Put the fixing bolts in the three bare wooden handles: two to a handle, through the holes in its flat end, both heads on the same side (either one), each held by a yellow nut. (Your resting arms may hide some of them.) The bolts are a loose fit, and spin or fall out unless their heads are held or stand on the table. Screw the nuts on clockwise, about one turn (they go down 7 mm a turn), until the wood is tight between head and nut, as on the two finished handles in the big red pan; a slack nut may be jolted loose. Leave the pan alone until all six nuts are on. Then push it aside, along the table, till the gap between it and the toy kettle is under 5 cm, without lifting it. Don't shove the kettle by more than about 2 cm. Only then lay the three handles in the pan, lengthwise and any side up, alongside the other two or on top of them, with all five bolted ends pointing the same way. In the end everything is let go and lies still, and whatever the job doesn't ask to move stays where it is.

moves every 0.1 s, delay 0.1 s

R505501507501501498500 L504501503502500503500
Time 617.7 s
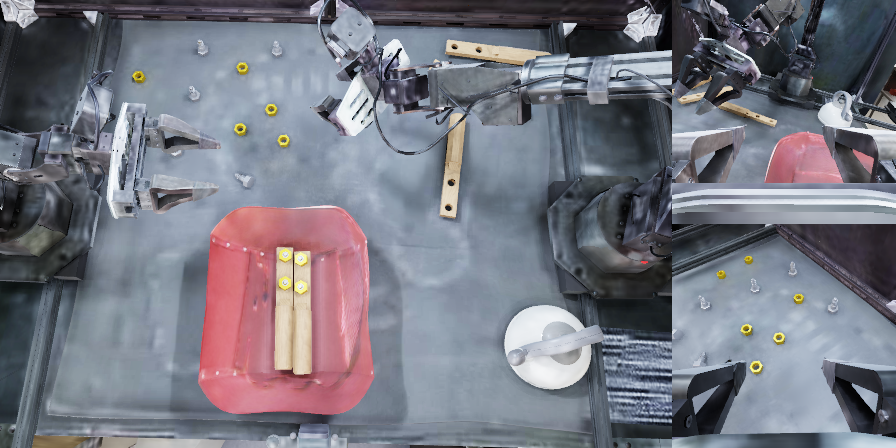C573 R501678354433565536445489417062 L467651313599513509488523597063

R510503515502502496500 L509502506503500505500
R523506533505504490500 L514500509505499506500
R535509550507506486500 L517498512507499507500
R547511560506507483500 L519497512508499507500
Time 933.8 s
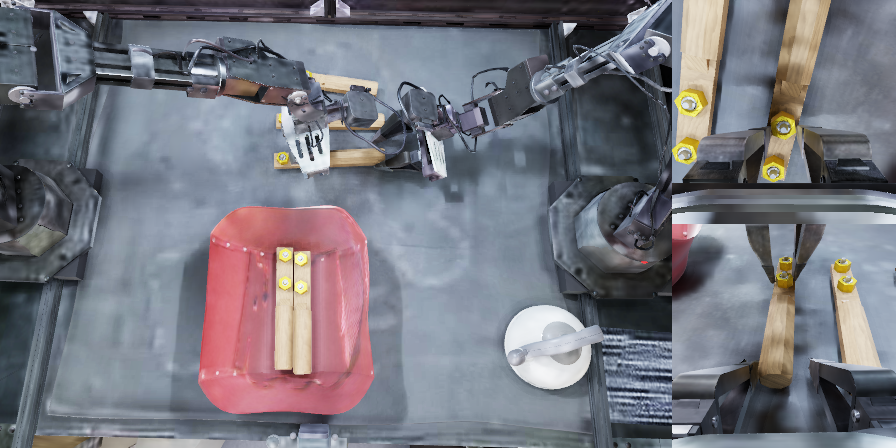C573 R521709342416553488511495401040 L495704338507600506478496597018

L499504496
L499504498
L499504499
L499504498
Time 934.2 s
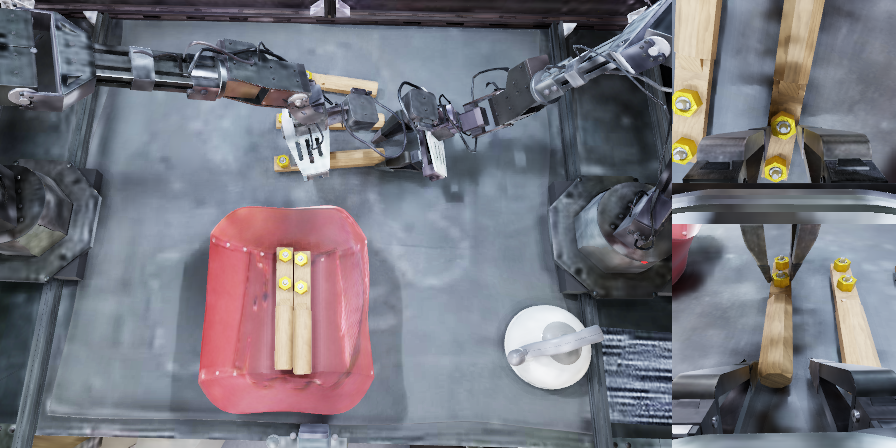C573 R521709342416553488511495401040 L495705337506600506478496598018

L499504498
L499504498
L499504498
L499504498
L499504498
L499504498
L499504499
L499503499
L499503500500506500490
L500503501500511500490
L500503502500523501490
L500503502500532500490
L500502502500528500490
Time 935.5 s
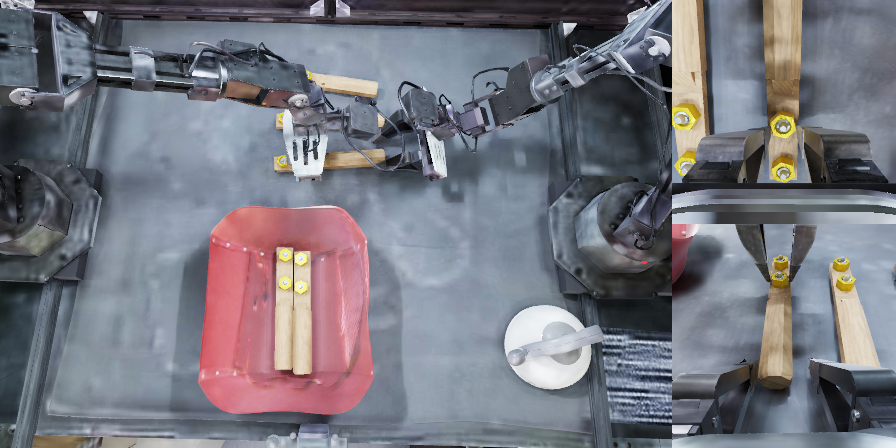C573 R521709343416553489511495401040 L494705337507600505500495600018

L501502502500520500484
L501502502500509500485
R499500498 L501503502500502500486
R499500498 L501503502500499500487
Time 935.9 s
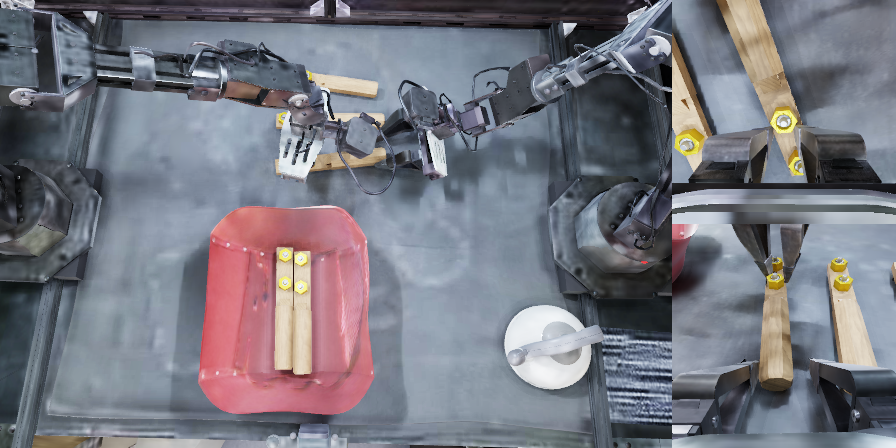C573 R521709343416553489510496401040 L493705336508600503524495597014

R499500498 L501503502500499500487
L501503502
L501503502
L501503502
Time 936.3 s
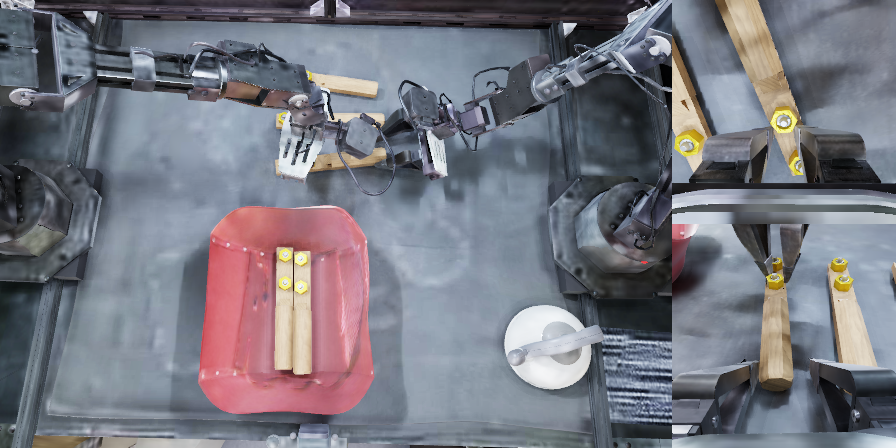C573 R521709343416553489511496401040 L493705336508600503525495597014

L501503502
L501503502
L501503502
L501503502
L501503502
L501503503
L500500501
L500498500500500500490
L500497500500500500514
L500497501500500500505
L501496503500499499519
L501496507500497499513
L501496509500497498509
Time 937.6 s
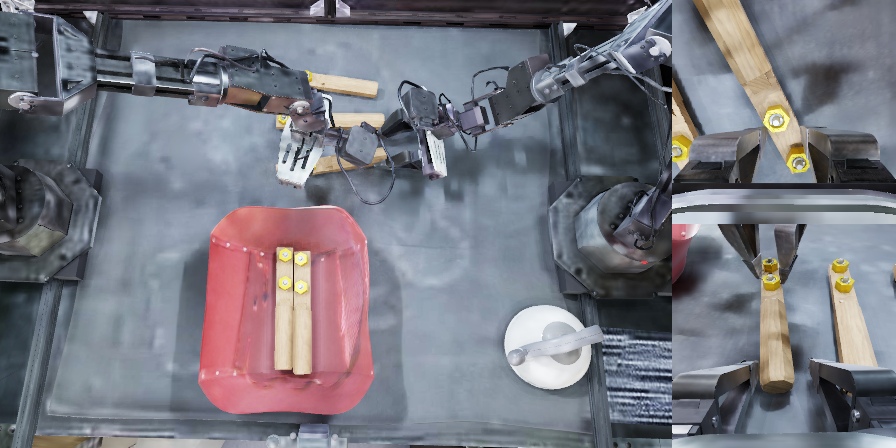C573 R521709343416553489511496401040 L493705333506600502529496596029

L501496512501496498500
L501489513501496498500
L501483512501496498500
L491476516501496498500
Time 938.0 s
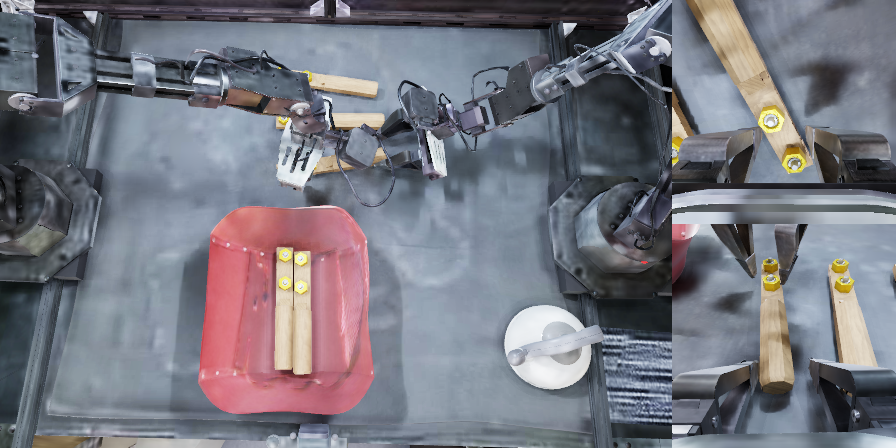C573 R521709343416553489511496401040 L492705333506600502529497596033

L483469520501496497500
L470472526501496497500
L461480532501496498500
L466486529501495498500
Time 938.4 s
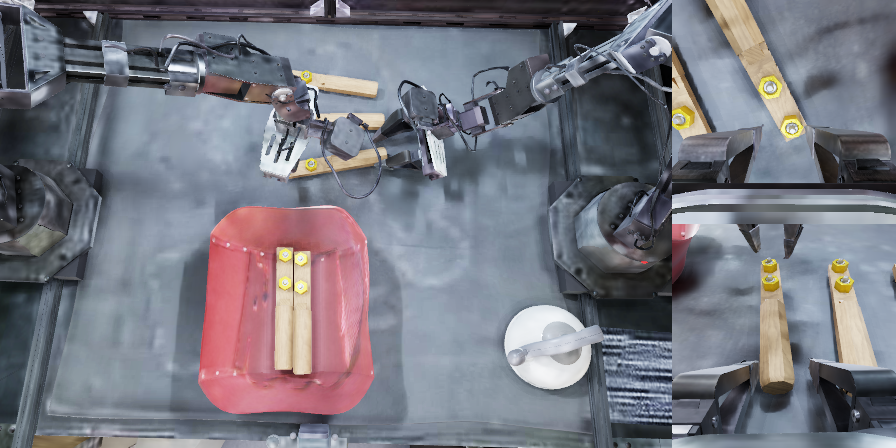C573 R521709343416553489511496401040 L486699335506600501530497595034

L474490525502495498500
L486492518502496498500
L493493515501497498500
L497493514501497498500
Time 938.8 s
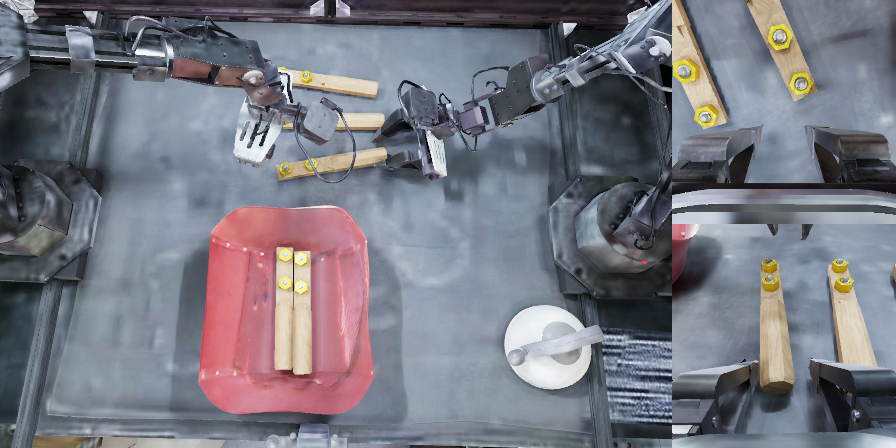C573 R521709343416553489511496401040 L478697339506600501529497596034

L497494514501496498500
L497494514502496498500
L498494514502496498500
L499495511501496499500
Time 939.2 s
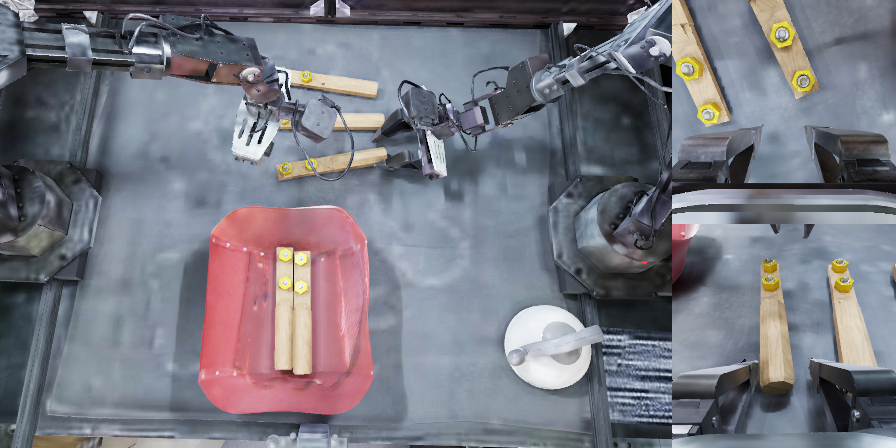C573 R521709343416553489511496401040 L478696340507600502528496596034

L500497506
L500498502
L502498502
L501499502
